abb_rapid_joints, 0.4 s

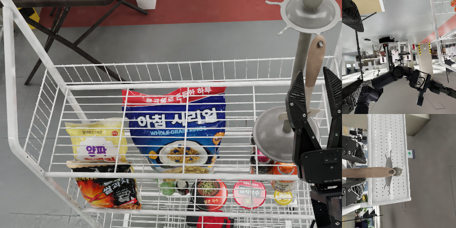R joints 1 -45 23 -93 -34 -44 -15, 533 -320 346, 89 11 44, 12 -99 0, 34. L joints 26 6 4 -117 26 80 -70, 164 -15 110, 9 -100 -2, -11 -3 99, 94. Camera 146 -199 885, 51 15 -85, 6 -99 -14
T_ROB_R: MoveAbsJ [1.4,-45.0,22.7,-92.7,-34.4,-44.4,-14.9], vmax, fine, tool0;
T_ROB_R: g_MoveTo 34.5;
T_ROB_L: MoveAbsJ [26.4,5.6,4.0,-116.6,25.5,80.1,-69.9], vmax, fine, tool0;
T_ROB_L: g_MoveTo 93.6;

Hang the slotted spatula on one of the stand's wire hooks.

T_ROB_R: MoveAbsJ [4.5,-46.3,22.1,-94.3,-33.8,-45.9,-16.1], vmax, fine, tool0;
T_ROB_R: g_MoveTo 45.3;
